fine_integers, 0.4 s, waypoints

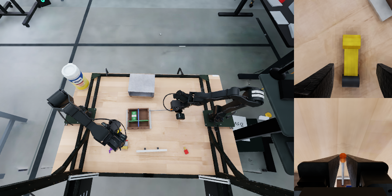R 58 -169 31, -3 50 -87, -100 -7 -1, 12. L -121 224 47, 22 -12 -97, -48 -87 0, 39. Camera -243 14 920, 40 1 -92, 2 -100 0
5784,-16925,3051,-19952,18644,5267,1151,-12097,22442,4750,29568,-7639,3710,3882

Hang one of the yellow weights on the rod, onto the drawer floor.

5772,-16923,3053,-19955,18644,5276,0,-12563,22776,4276,29520,-7927,3806,3756
